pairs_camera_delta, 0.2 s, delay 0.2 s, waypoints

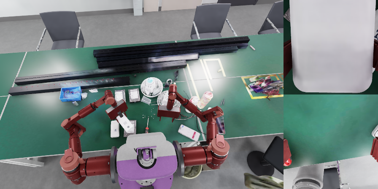R 199 205 1232, -1 65 76, 99 10 -7, 92. L -167 200 1271, 23 70 67, -78 55 -30, 73. Camera 1300, -1 -50 -87

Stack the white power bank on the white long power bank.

R: position x=+64 y=+27 z=+3 rotation rx=-2.6 ry=-12.7 rz=-22.7 | L: position x=-54 y=+20 z=+11 rotation rx=+0.7 ry=+13.5 rz=+23.6 grip=-41
